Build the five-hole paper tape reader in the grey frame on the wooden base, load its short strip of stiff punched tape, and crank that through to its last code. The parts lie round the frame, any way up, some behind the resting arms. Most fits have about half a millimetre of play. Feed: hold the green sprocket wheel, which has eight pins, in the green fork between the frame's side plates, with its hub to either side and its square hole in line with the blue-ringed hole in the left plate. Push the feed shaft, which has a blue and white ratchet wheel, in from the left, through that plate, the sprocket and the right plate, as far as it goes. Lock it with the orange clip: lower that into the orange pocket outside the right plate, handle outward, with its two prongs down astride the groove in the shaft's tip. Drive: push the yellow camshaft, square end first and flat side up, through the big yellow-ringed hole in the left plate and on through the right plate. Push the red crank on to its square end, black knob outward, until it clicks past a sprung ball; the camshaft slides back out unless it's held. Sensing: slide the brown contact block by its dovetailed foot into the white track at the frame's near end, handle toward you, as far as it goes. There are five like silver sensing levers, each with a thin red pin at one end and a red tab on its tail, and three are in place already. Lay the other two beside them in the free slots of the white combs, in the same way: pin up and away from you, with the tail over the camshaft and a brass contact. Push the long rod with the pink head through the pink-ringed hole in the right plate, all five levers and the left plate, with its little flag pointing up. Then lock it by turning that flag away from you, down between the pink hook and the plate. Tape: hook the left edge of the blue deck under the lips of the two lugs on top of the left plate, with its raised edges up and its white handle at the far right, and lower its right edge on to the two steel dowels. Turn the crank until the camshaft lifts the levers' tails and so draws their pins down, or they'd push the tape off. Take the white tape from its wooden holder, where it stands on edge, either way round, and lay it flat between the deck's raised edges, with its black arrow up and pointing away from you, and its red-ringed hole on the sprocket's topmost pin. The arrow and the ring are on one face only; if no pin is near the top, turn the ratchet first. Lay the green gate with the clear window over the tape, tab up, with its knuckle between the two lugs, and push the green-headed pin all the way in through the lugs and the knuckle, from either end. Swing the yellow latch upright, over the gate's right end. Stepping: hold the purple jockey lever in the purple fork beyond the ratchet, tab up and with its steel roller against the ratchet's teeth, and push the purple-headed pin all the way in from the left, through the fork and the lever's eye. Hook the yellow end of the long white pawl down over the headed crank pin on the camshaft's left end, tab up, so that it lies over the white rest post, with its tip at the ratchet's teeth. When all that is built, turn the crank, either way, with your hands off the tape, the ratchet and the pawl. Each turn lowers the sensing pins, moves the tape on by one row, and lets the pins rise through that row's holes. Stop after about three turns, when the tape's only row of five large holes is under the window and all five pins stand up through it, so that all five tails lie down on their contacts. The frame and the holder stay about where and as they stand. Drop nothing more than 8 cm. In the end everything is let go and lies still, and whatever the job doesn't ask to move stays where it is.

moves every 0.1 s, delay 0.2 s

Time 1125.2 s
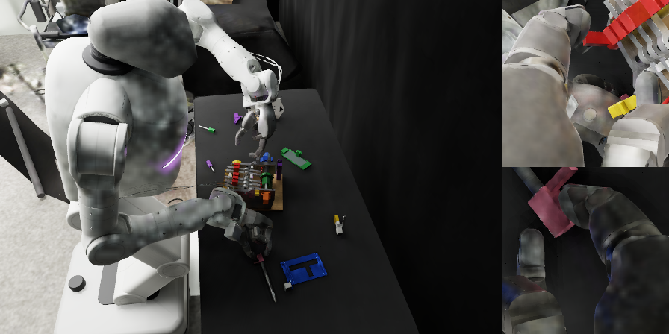C546 R509759402520573434405499470022e408707385 L496715479437572473577555467048e453643558

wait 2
R500501500
R500502500
hold
R500501500
hold
R500501500
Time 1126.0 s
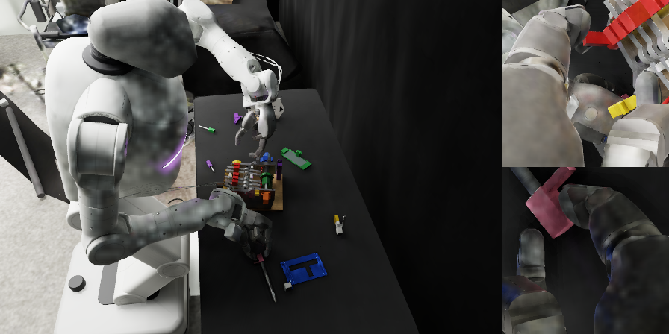C546 R509759402520573434405499470022e407707386 L496715479437572473577555467048e453643558

R500501500
R500501500
R500501500
R500501500e502500495
R500502500e503500495
hold
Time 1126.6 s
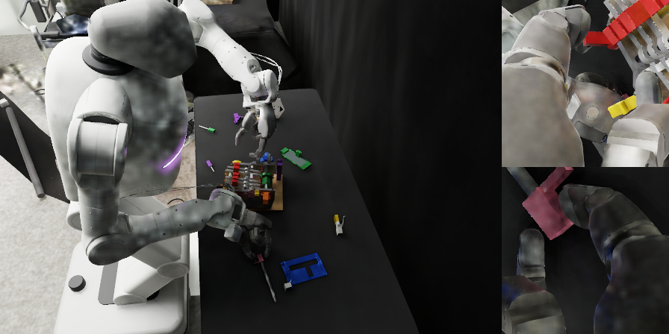C546 R509760402520573435405499470022e408707385 L496715479437572473577555467048e453643558

R500501499
hold
R500501500
hold
hold
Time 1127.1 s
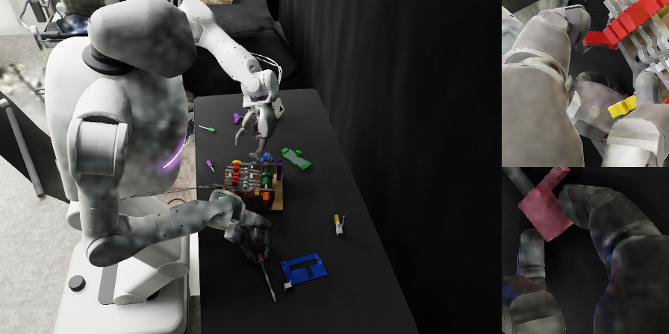C546 R509761402520573434405499470022e408707385 L496715479437572473577555467048e453643558

hold
hold
R500499500
R499498500
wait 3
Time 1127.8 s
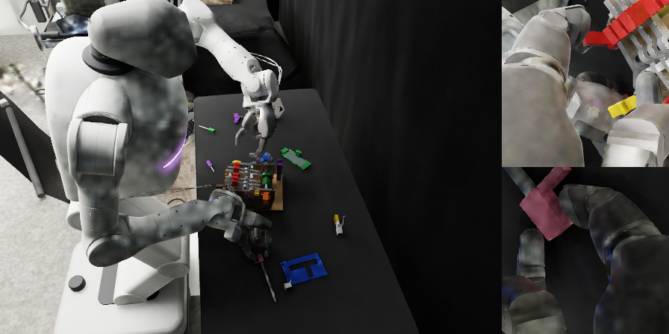C546 R509760402520573435405499470022e408707385 L496715479437572473577555467048e453643558

hold
R500499500
R500499500500500500478
R500500500500500500478
R500500500500500500490
R500500500500500500490
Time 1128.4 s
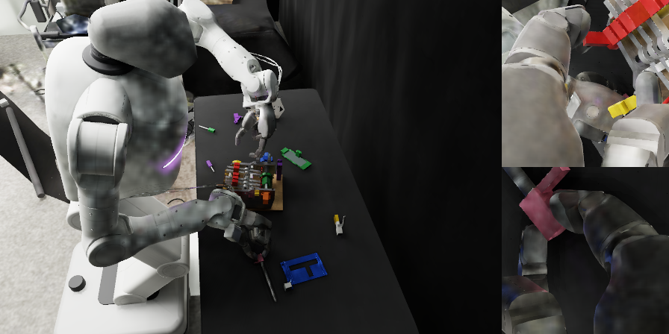C546 R509760402520573435405499470013e408707384 L496715479437572473577555467048e453643558

R500500500500500500490
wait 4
R500496500
R500492500
R500487500
R500483500
R500480500
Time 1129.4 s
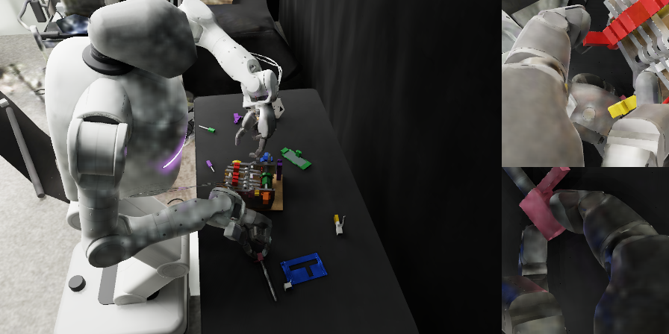C546 R509757402520573435405499470013e408707384 L496715479437572473577555467048e453643558

R500478500
R501487499
R501497499
hold
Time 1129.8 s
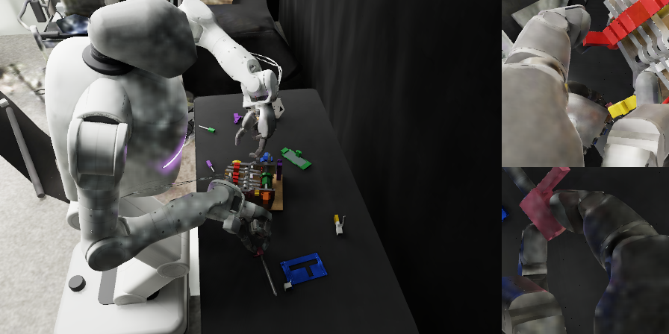C546 R508749402520573435405499470013e408707381 L496715479437572473577555467048e453643558

hold
R498498500497492500490
R495496499494484501490
R494496498494483501490
R494495498494483501490
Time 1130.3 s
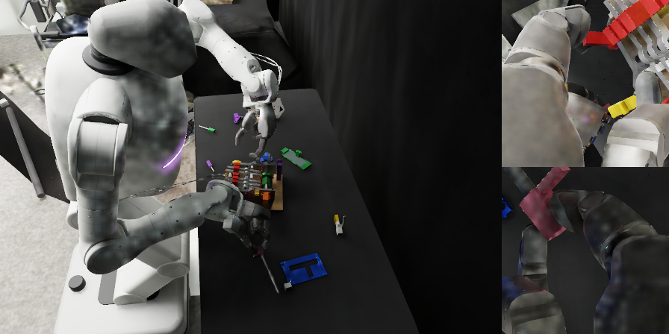C546 R507748402527570434409497459013e408705375 L496715479437572473577555467048e453643558

R493496498494483501490e507483461
R494496498493482500490e509480459
R495496497493482499490
R493497497494483499490
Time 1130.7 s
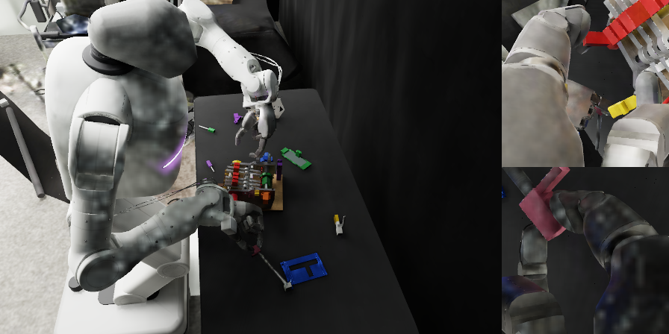C546 R505746401544564438423491437013e409698361 L496715479437572473577555467048e453643558

R493497497494482499490e508476468
R494497497494482499490e511473468
R495496497495482499490
R494497498495482499490
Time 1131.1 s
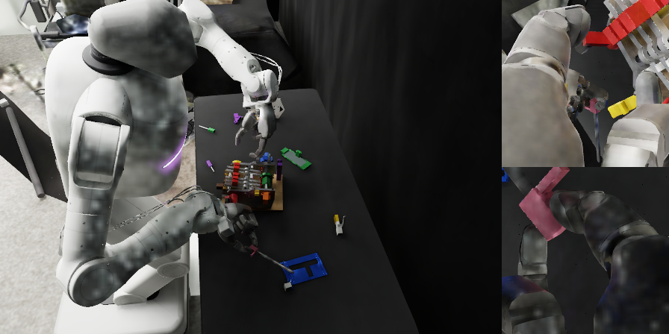C546 R502745400561558446443486419013e411689348 L496715479437572473577555467048e453643558

R494497497495483498490
R495497497495483498490
R495498497496482499490
R495498497496481499490e514468481
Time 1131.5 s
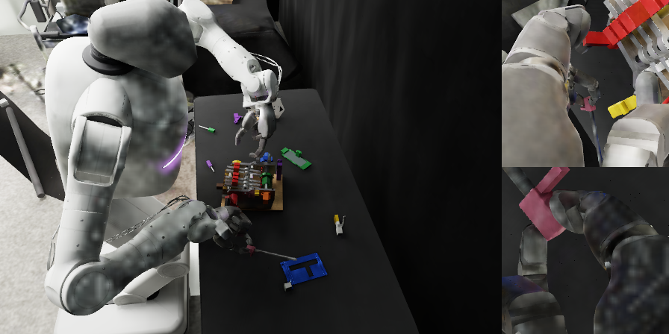C546 R500743399575554461466480408013e415677339 L496715479437572473577555467048e453643558

R494498497496482499490
R495497497496482499490
R495497497496482499490
R496498497496482499490
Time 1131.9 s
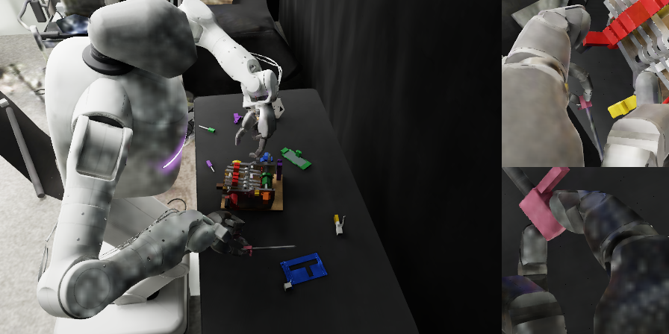C546 R498743398583551478490476403013e419666332 L496715479437572473577555467048e453643558

R496499498496482500490
R496498498496482500490
R497498499496482500490 L497501494494495501500
R497498499496482500490 L495501489488490502500
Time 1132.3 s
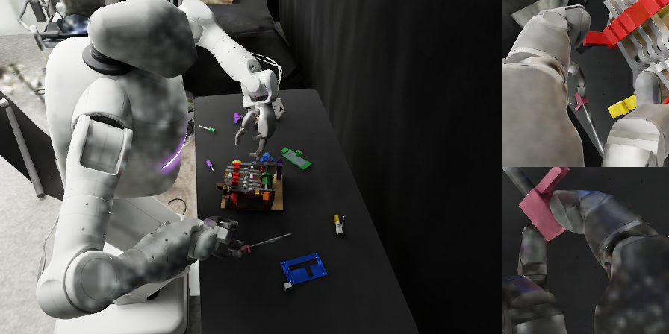C546 R495742398587550502520470407013e427654328 L496715479437572473577555467048e452643558

R499498499498490500490 L495502494493493502500
R499499500497490500490 L496502494494492502500
R498499500496484500490 L496501489490488503500
R499498500496482500490 L494503490490486504500
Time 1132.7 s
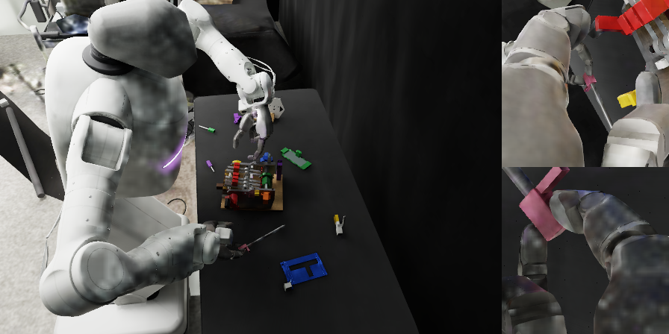C546 R494741397584551518539465415013e431647328 L495716475440566455580552470048e449646560

R499498501496482500490 L494502490491485505500
R499498502495482500490 L494502490493484506500e491502506
R499498502495483500490 L495502490494484506500e492501505
R500498503495483500490 L496501491496485507500
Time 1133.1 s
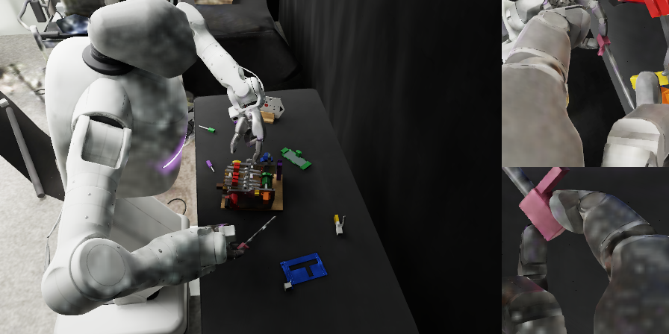C546 R493741398576553537561459432013e431647328 L492717470448554434581555481048e444649563

R500498503495483500490 L495502491497485508500
R501498504495483499490 L495502491497484508500
R502498505495483499490 L495503491498484509500
R502498506495484499490e515499502 L496502491500485509500
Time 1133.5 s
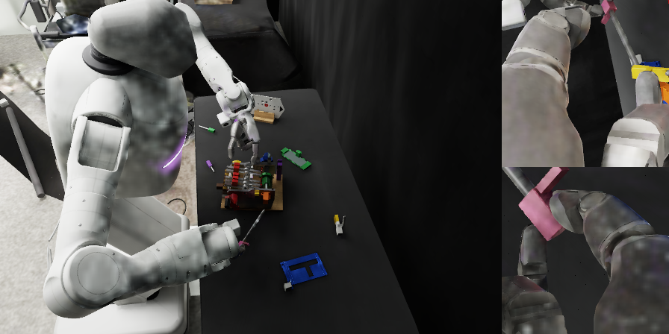C546 R493740399564557552577454455013e430653328 L491717466460545420578563497048e440650564

R504497506495484498490 L496501492501486509500
R506496502496488498490 L497501496500492505500
R506495502495487498490e519489502 L497501496501493505500
R507495504495486497490 L498501494502489507500
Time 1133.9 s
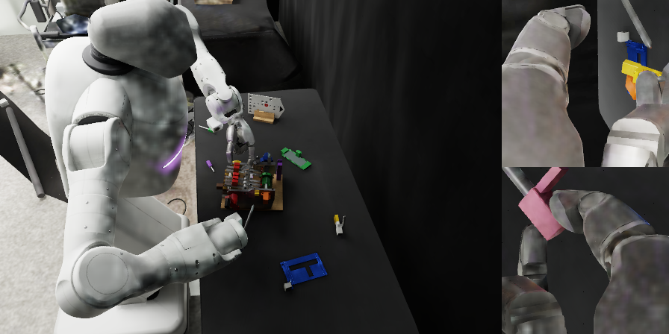C546 R492741401554559560583452473013e434654330 L489718463471542414569571511048e438652565

R507495504494486497490e525485504 L498501494501491507500
R507495505495490498490e522487504 L498501496500495504500e505496499
R506495504497493498490e516490503 L498500498500497502500e506494499
R506495504499496498490 L500499499501498502500
